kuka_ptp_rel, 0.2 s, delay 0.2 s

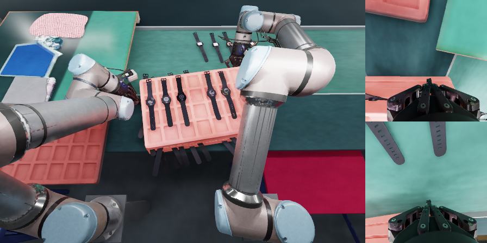R joints 80 -33 51 -74 -90 -181, 676 -287 4, -56 9 -82, -14 -99 -1, 0. L joints 74 -74 127 -154 -112 64, 491 202 50, 7 -42 -90, 99 16 0, 0. Camera 73 1 759, 40 -1 -91, -1 -100 1

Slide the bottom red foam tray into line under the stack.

R: PTP_REL {A1 0.58, A2 -0.26, A3 0.52, A4 -0.55, A5 -0.94, A6 -0.85}
